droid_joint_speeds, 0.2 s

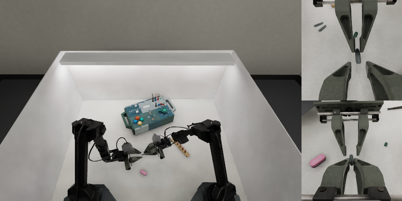R joints 24 36 29 -94 -57 29, 264 34 59, -23 83 -50, 97 25 -1, 5. L joints -15 31 58 59 -58 1, 252 76 50, 23 -82 -53, -96 -27 0, 21. Camera -127 18 975, 67 -1 -74, -1 -100 1

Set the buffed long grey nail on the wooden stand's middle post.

[0.00, 0.00, 0.00, 0.00, 0.00, 0.00, 1.00, -0.09, 0.00, -0.03, -0.08, 0.01, -0.02, 0.71]
